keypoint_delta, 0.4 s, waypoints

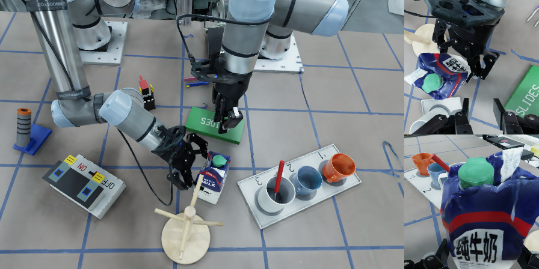R 70 678 270, 75 59 -29, -36 1 -93, 86. L 92 556 362, -5 98 -20, -27 18 95, 37. Camera 772, 7 86 51, 100 -8 0

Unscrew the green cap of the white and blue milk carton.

R500500500498501496501500504 L490476411539498534480513541
